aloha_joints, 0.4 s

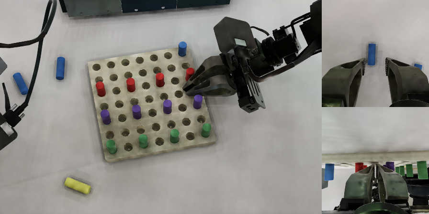R joints 9 43 20 73 61 -150, 342 -46 28, -16 82 -55, -98 -17 2, 2. L joints -5 15 51 74 18 62, 329 325 45, 34 27 -90, 66 -75 2, 30. Camera -1 5 702, 42 0 -91, 0 -100 0
[-0.089, 0.257, 0.890, 1.294, 0.310, 1.082, 0.45, 0.149, 0.743, 0.352, 1.278, 1.058, -2.612, 0.03]

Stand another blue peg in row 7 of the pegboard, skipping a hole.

[-0.059, 0.323, 0.893, 1.503, 0.282, 0.935, 0.45, 0.160, 0.763, 0.351, 1.258, 1.037, -2.607, 0.03]
